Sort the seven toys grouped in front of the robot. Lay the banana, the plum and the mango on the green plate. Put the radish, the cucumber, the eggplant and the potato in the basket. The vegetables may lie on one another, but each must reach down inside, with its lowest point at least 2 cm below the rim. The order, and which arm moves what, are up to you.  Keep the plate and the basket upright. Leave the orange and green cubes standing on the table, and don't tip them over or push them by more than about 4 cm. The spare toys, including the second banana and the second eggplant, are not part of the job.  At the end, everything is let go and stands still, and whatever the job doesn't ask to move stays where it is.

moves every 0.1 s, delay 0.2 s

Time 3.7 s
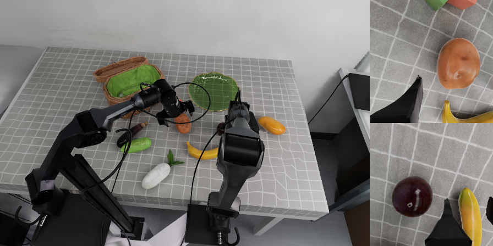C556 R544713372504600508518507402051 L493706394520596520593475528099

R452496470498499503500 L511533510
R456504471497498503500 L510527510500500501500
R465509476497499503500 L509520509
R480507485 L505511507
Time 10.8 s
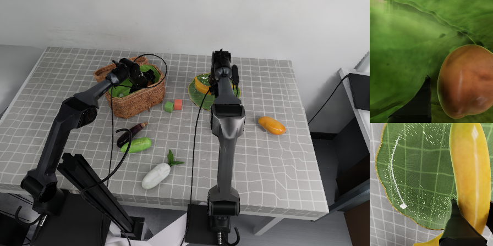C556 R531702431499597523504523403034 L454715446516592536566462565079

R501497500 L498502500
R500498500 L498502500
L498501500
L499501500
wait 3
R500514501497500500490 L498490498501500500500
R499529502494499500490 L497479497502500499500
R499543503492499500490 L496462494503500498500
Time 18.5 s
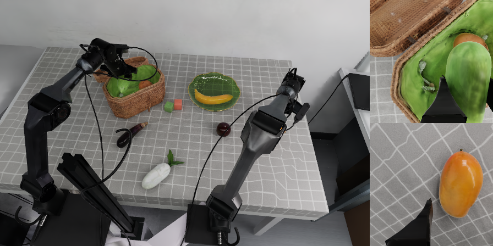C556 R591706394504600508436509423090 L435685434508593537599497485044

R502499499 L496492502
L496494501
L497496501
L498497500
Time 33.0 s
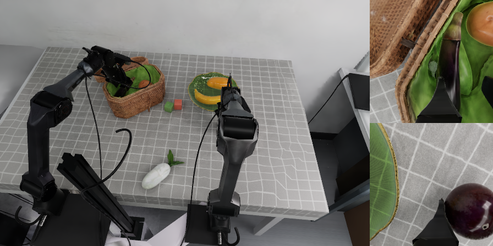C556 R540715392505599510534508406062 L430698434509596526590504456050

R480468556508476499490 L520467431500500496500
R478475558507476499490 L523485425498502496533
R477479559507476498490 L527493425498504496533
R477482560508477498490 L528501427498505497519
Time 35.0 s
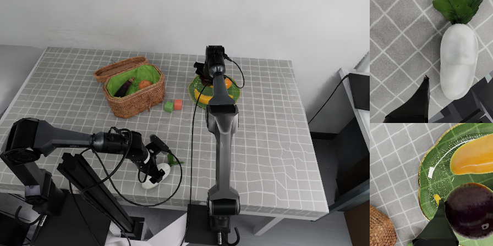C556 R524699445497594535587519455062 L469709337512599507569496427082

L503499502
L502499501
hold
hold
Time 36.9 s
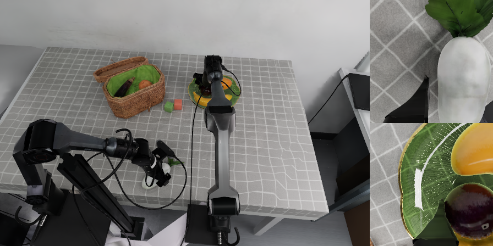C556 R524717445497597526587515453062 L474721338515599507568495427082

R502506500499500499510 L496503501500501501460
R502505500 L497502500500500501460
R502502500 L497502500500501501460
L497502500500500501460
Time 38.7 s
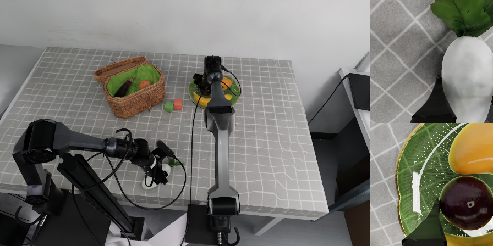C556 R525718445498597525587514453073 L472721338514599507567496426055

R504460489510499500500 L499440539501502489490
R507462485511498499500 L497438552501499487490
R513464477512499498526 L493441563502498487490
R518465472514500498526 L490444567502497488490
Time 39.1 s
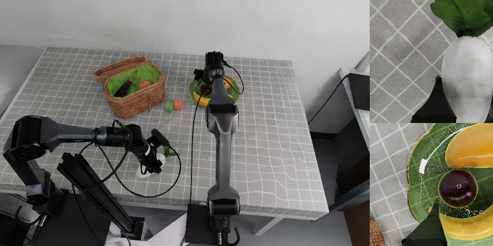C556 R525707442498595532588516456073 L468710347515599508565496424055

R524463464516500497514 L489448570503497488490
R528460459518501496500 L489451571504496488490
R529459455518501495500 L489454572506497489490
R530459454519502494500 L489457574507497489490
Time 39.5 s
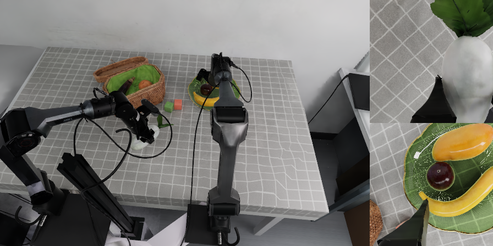C556 R530695431500590544589520459098 L462697371523597510569491428055

R527465459516502494500 L488463575507498491490
R523472465514502495500 L488466575507499491490
R514483480509501497500 L488469576508500492490
R507492492506501498500 L487471577509501492490
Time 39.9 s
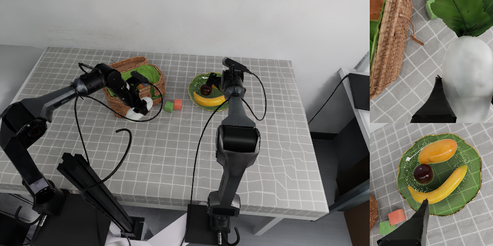C556 R539683416506581558590521461098 L455687396530594517571490430055

R503496499503501499500 L487476578510502492490
R501498500 L487479577511503493490
R501498500 L490487566510503494490
L493494555509504495490
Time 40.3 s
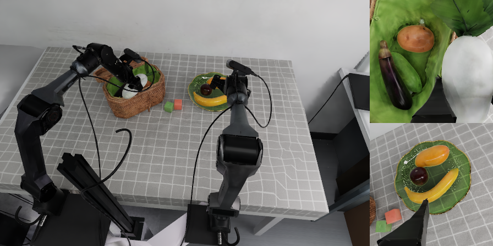C556 R542680412509578562590521462098 L449682423534591524571492430055

L499493532507504495490
L504489514505503495490
L508484503504502496490
L510481501504501496490
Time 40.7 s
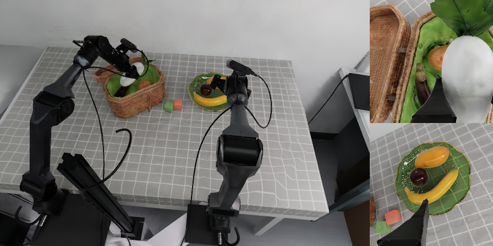C556 R542680412509577563590521462098 L444686440536589528569495428055

L509481501504501496490
L509483500503501496490
L508487499502501496490
L506491499501501497490
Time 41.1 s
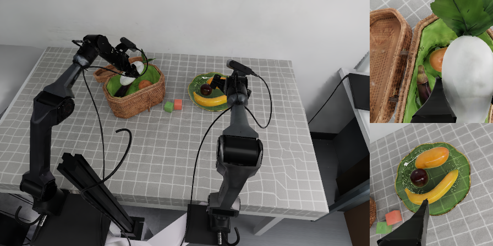C556 R542680412509577563590521462098 L444684441538588530569495427055

L504494499
L501496500
L500499500
hold
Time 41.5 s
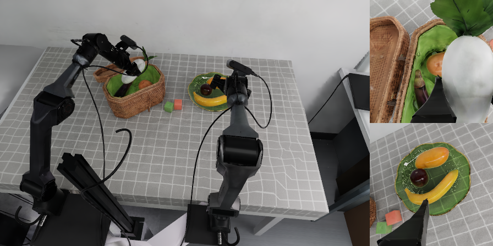C556 R542680412509577563590521462098 L446682441541586530568494427055

hold
L502516501498501501490
L504533502496502503490
L504549505493502504490
L504560507491501505490
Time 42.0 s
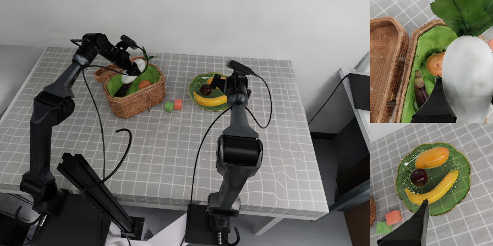C556 R542680412509577563590521462098 L446682440541586530567494426055

L503553506492501504490
L502539506495500503490
L501520504
L501508503
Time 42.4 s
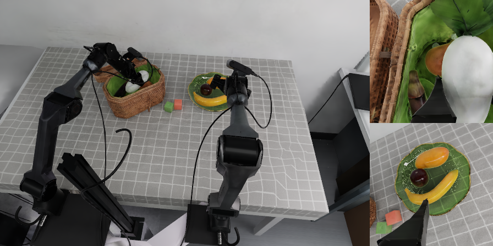C556 R542680412509577563590521462098 L447700441537591520567489426055

L501503503501500501514
L500503503501500501513
L500503503501500500511
L499504502
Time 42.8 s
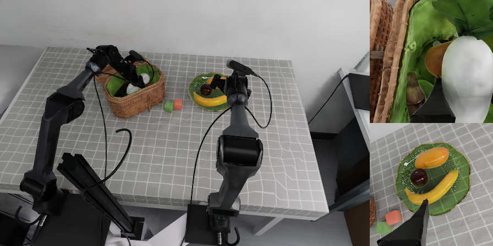C556 R542680412509577563590521462098 L448702441536591519566489426061

L499504502
L498505500
L498504500
L499502500
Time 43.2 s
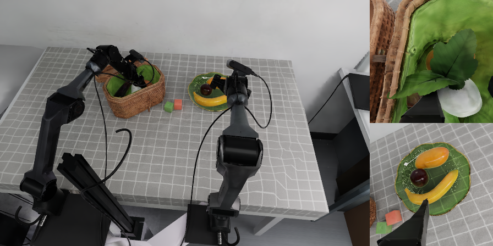C556 R542680412509577563590521462098 L448702442537591520566489426066

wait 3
L498488499502500500500
L498476498503499498500
L493461492506498499500
L490449486509498499500
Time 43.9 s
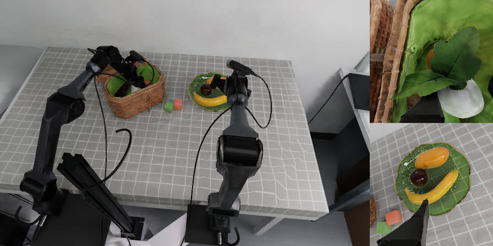C556 R542680412509577563590521462099 L448702442536591520566490426066

L480443476514496501533
L474443468516495502533
L468444458519494503518
L464444453520493503500
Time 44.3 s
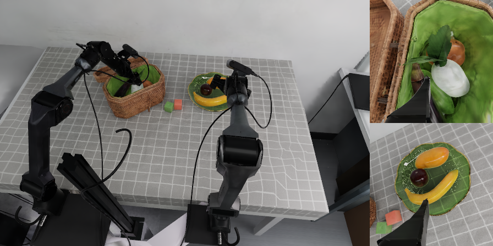C556 R542680412509577563590521462099 L443689436535589529568497427089

L466452456518493502500
L470459461516493502500
L482475477511495501500
L492487489506497500500
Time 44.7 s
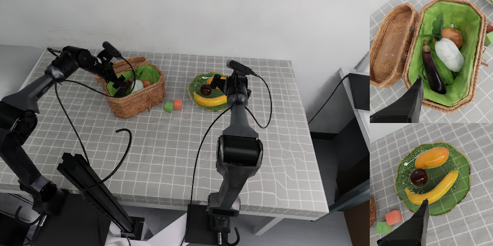C556 R542680412509577563590521462099 L431672421528583548572515432098

L499494497
L501496498
L502496499
L502495499
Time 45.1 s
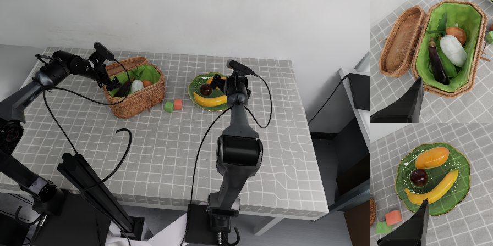C556 R542680412509577563590521462099 L428668417525580554573520435098

L501496499
L501497499
hold
hold
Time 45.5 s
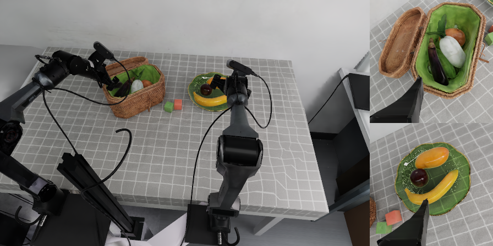C556 R542680412509577563590521462099 L428668417526579555574520436098

hold
hold
hold
hold
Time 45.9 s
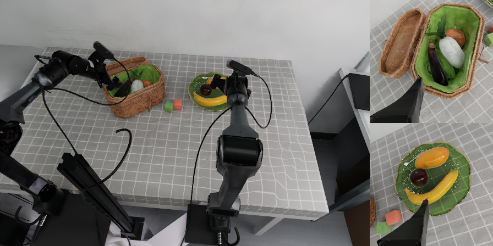C556 R542680412509577563590521462099 L428667417526579555574520436098

hold
hold
hold
hold
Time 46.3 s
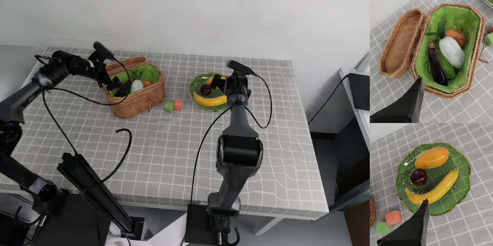C556 R542680412509577563590521462099 L428667417526579555574520436098

hold
hold
hold
hold
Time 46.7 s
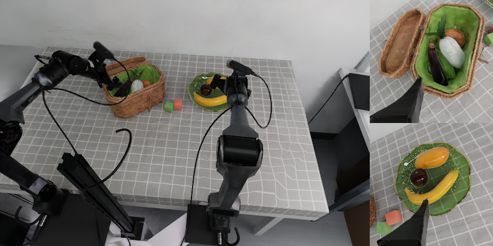C556 R542680412509577563590521462099 L428667417526579555574520436098

done
